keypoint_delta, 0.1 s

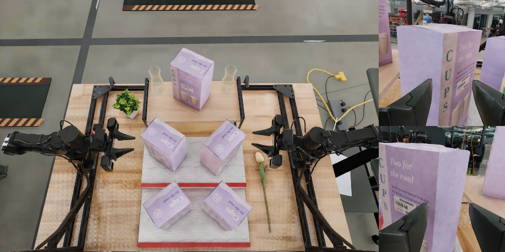R 231 806 317, -99 2 17, 16 -8 98, 39. L -210 804 298, 100 1 1, 1 -6 -100, 38. Camera 1023, -1 91 42, 100 1 0

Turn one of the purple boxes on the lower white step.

R503489496506503539493510463 L498486493499513534501508457
